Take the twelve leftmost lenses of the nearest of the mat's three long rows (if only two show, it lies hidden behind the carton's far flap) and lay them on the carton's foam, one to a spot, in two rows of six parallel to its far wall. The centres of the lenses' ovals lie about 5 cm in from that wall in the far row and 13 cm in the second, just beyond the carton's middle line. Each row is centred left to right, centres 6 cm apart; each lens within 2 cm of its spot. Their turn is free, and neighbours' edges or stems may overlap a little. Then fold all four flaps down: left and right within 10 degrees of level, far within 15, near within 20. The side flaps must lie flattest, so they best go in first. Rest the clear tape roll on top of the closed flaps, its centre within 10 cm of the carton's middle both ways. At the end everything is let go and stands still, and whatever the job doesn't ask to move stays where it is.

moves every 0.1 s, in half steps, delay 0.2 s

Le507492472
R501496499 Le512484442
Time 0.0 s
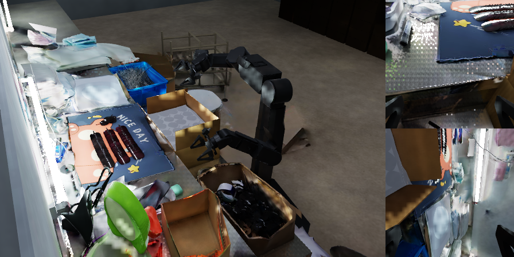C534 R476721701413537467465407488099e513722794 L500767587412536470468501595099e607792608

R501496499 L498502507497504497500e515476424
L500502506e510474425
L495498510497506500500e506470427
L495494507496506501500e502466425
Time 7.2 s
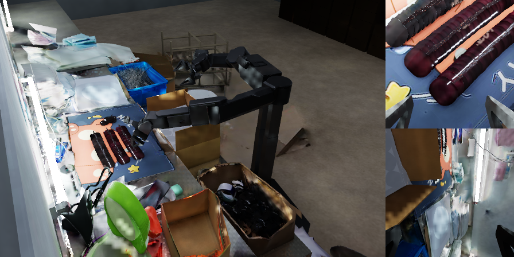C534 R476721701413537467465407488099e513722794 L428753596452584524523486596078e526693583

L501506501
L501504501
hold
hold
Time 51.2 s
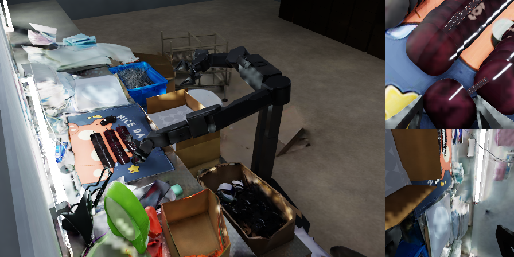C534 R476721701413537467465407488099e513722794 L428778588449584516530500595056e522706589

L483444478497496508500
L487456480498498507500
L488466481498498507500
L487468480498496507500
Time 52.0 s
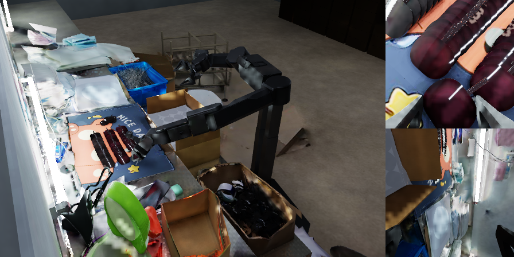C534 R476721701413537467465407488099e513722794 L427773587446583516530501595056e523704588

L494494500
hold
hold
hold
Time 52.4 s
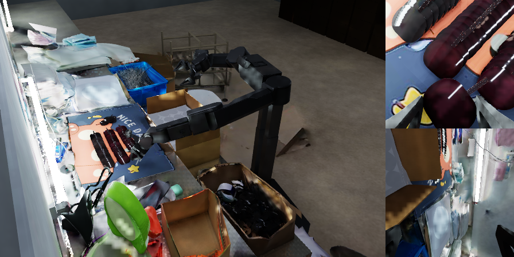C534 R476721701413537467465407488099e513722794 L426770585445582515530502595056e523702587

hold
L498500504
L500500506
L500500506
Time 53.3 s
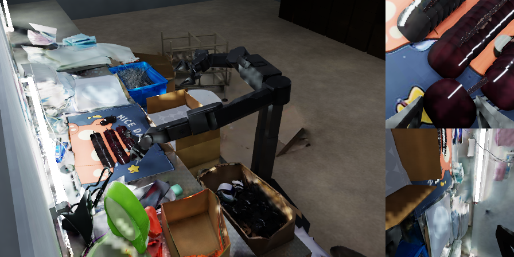C534 R476721701413537467465407488099e513722794 L426769587445582513528503596056e526698583

L556378519
L567384561503508500500
L568404601501510499500
L566454649503514494500
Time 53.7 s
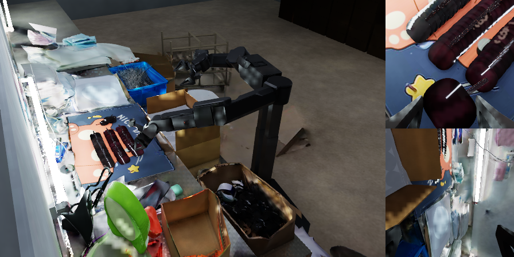C534 R476721701413537467465407488099e513722794 L434750588443582510525506597056e532687577

L561484664503516494500
L557500665500514494500
L553502674500514494500
L550492676499516496500e467486552
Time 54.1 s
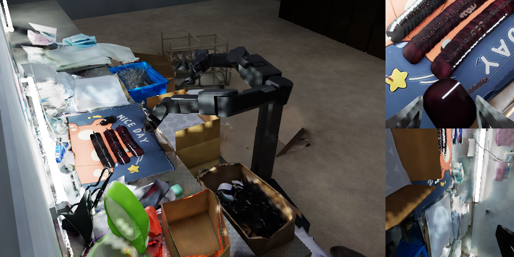C534 R476721701413537467465407488099e513722794 L445745617447584511528506596056e534677578

L549490666499514496500
L550498661502514496500
L553506658500512494500
L547544634499510496500
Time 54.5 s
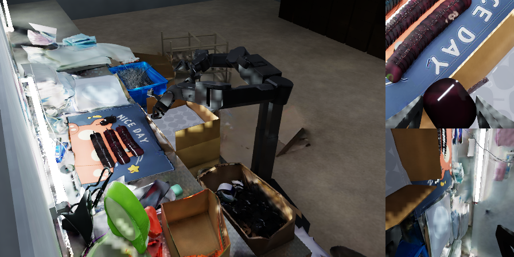C534 R476721701413537467465407488099e513722794 L452744644449585512533507594056e528676589

L543584612500510497500
L536622560502506493500
L533638527502504490500
L520614498497500494500
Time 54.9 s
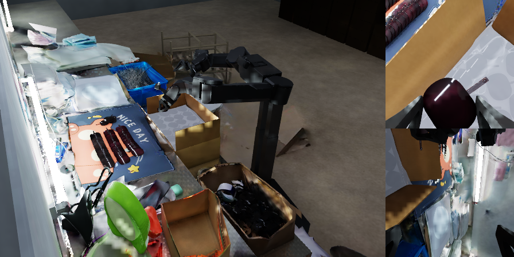C534 R476721701413537467465407488099e513722794 L459759666449585515538506592056e520683601

L511588498
L501556499
L499540493
L499530493
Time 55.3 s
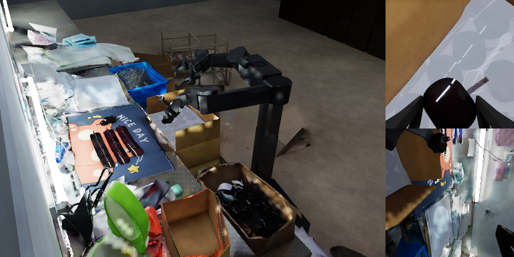C534 R476721701413537467465407488099e513722794 L461773667451586515539506592056e517693603

L499528493
L499522496499498499514
L500516494499498499508
L499508496
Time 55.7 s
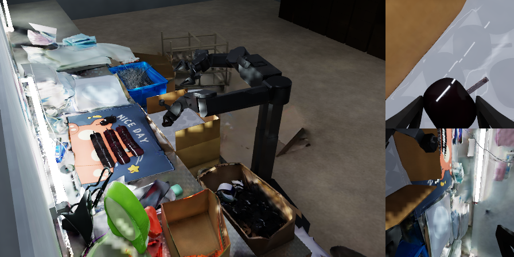C534 R476721701413537467465407488099e513722794 L461777667451586515539506592063e517696603

L499508493
L500508494
L499508493
L499506496
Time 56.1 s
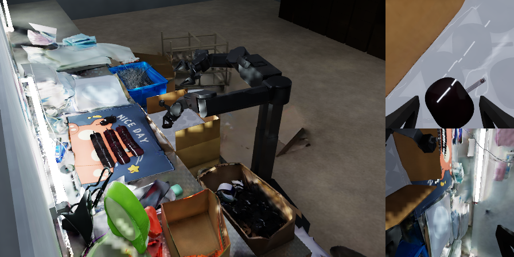C534 R476721701413537467465407488099e513722794 L461777667451586515539506592065e517697604

L500506497
hold
hold
hold
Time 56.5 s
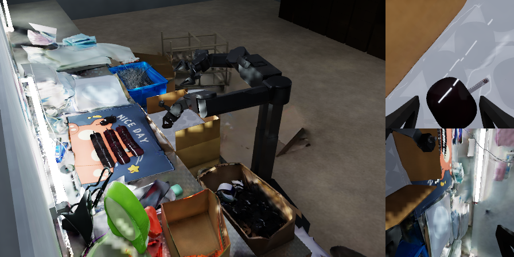C534 R476721701413537467465407488099e513722794 L461778666451586514538506592065e517697604

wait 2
L499474499
L499450499
L493400498
L489356500
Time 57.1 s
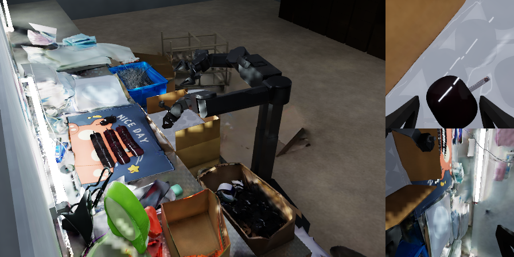C534 R476721701413537467465407488099e513722794 L461777665452587513538507592065e517694603

L478338474507500505500
L473350441508496503500
L460404388511488500504
L451446363516488499500
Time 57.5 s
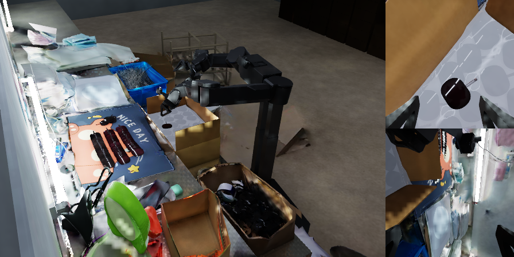C534 R476721701413537467465407488099e513722794 L458751662452587514539506592065e522681598

L442478336517482498507
L441490329517478498505
L443500335516480496506
L442500336514480498505
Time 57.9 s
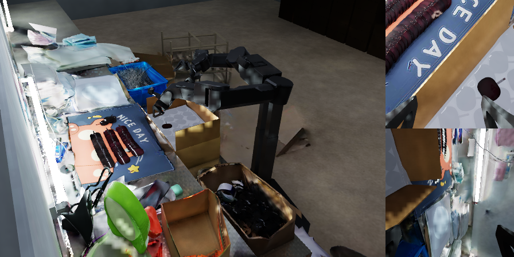C534 R476721701413537467465407488099e513722794 L448744636453586521534496594071e529679584

L434530349513480499505
L431562363511482500500
L442596404507486499500
L447606440501490499500
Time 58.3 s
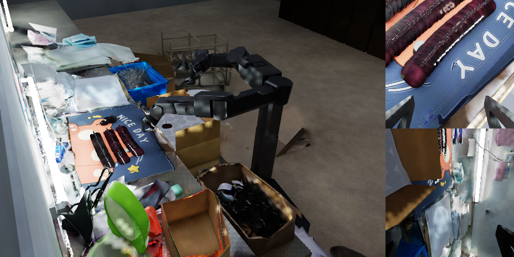C534 R476721701413537467465407488099e513722794 L437751610453584526529487595076e530687579

L458582481
L465560486
L481538477499494501500
L491528476499492501500
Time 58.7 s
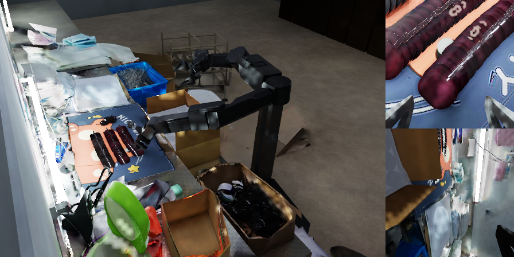C534 R476721701413537467465407488099e513722794 L429769605453584526527485595076e525700585

L498514489
L500504500
hold
L500498503
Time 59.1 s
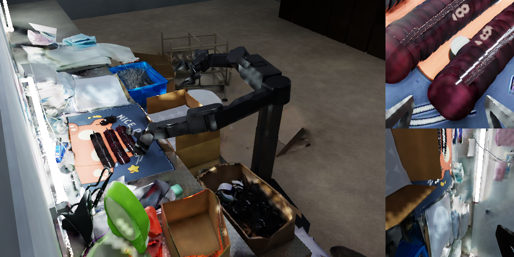C534 R476721701413537467465407488099e513722794 L428773602452584524523486596076e523704587

L500498503
L500498503
L500498503
L500496503
L500498503
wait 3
L500508503
L498516504
L500524506
L501530501
L505524493499498499496
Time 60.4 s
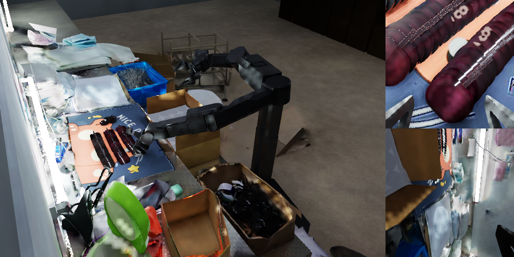C534 R476721701413537467465407488099e513722794 L428774603451584525525486596076e523705588

L502512490
L502506493500498500494
L500506494501498499494
L502506493501500499494
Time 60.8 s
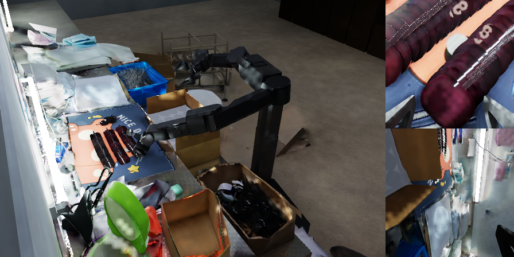C534 R476721701413537467465407488099e513722794 L428777603452584524524486596071e522706589

L500506494500498500494
L502506496500498500494
L503504503501502499494
L503504500501500499494
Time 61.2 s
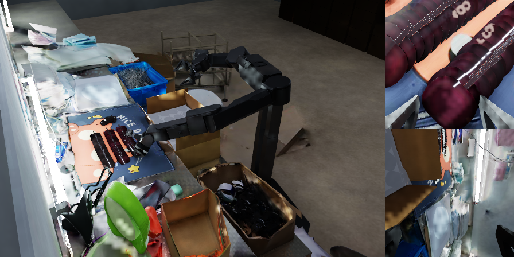C534 R476721701413537467465407488099e513722794 L428777602451584524523487596062e522706589

L501504499500498500494
L501504501500500500494
L503504503501502499495
L503504500501500499495
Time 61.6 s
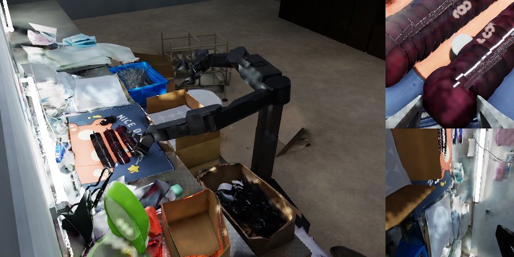C534 R476721701413537467465407488099e513722794 L428777602451584524524486596057e522707589

L501502499500498500507
hold
L503502503
L503502506
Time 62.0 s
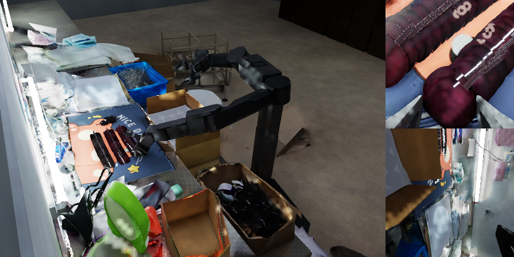C534 R476721701413537467465407488099e513722794 L428777602451584524523487596057e522707589

L503502503
L501502504
L501502504
L501502504
L503502503
L501502504
L501502504
L501502504
hold
L503502503
L499488496
L496474493499502501500
L489460485497500506500
L482446481497498508500
L480440475497498511500
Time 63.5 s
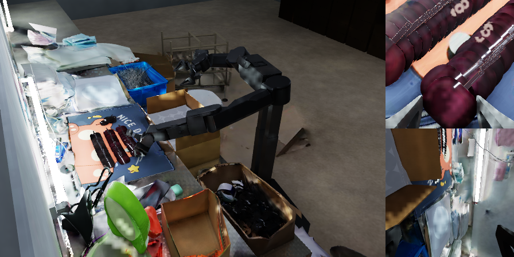C534 R476721701413537467465407488099e513722794 L428777603452584525525486596057e523706588

L476432468495496513500
L478442464495494510500
L483456467495494507500
L486466470495494507500
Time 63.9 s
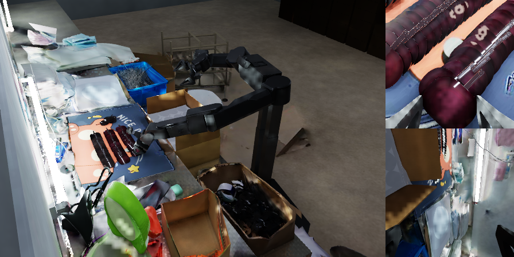C534 R476721701413537467465407488099e513722794 L428773603451583525527487595057e523704588

L486466470495494507500
L487466471497494506500
L484466471497494506500
L486470472497494506500
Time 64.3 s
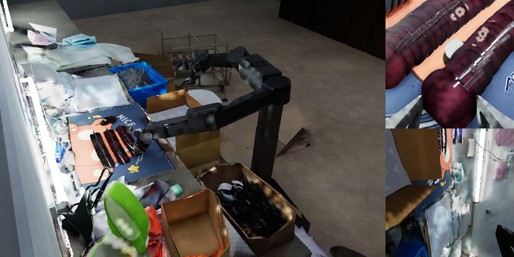C534 R476721701413537467465407488099e513722794 L427772603451583525527487596057e523703587

L491482478498496504500
L496494487
L499498490
L499498496
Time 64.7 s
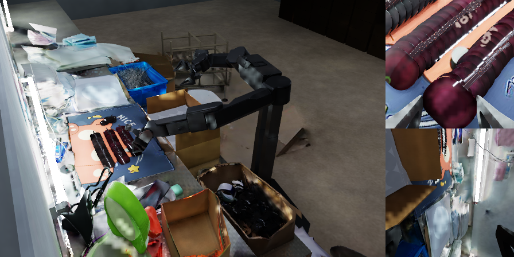C534 R476721701413537467465407488099e513722794 L426769600449583523525489596057e523702587

hold
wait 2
L511476506500500500508
L522452512
L546406539
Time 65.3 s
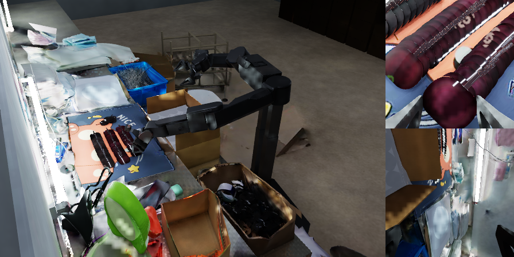C534 R476721701413537467465407488099e513722794 L426768598448583521522489597057e525699584

L561382563501508501500
L580394611500514497500
L593422640496514493500
L602472670492516488500
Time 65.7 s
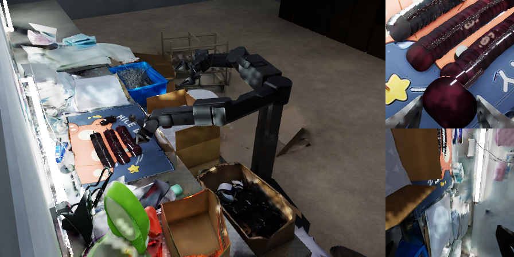C534 R476721701413537467465407488099e513722794 L435747600446583515517493598057e532687576

L603502677489516488500
L601514678488514487500
L602514688485516487500
L595544668486516488500
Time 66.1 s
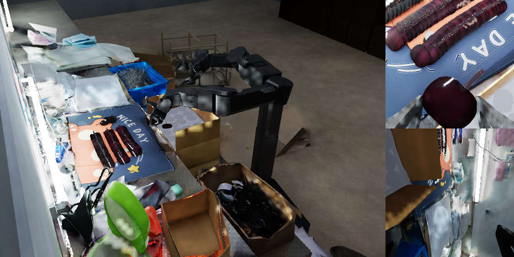C534 R476721701413537467465407488099e513722794 L451742624451587508515499599057e533677579

L589578644488514490500
L567618591495510488500
L554650562499512487500
L539640524499506490500
